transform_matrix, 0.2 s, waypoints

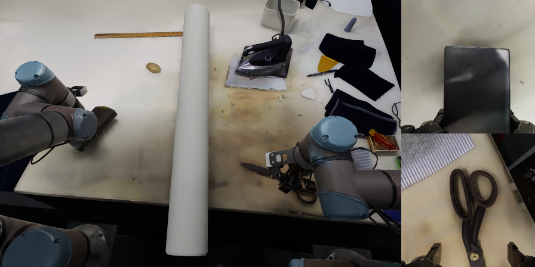R 278 -231 59, 0 0 -100, -88 47 0, 87. L 406 481 39, 0 0 -100, 48 88 0, 77. Camera 73 -1 773, 42 8 -90, 9 -99 -5
right matrix: -0.467 -0.884 -0.002 0.278 -0.884 0.467 0.003 -0.231 -0.002 0.003 -1.000 0.059; gripper: 0.087
left matrix: -0.876 0.482 -0.004 0.406 0.482 0.876 0.004 0.481 0.005 0.002 -1.000 0.039; gripper: 0.077

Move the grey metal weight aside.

right matrix: -0.466 -0.885 -0.001 0.278 -0.885 0.466 0.003 -0.231 -0.002 0.002 -1.000 0.060; gripper: 0.088
left matrix: -0.724 0.690 -0.001 0.382 0.690 0.724 0.004 0.453 0.003 0.002 -1.000 0.038; gripper: 0.037
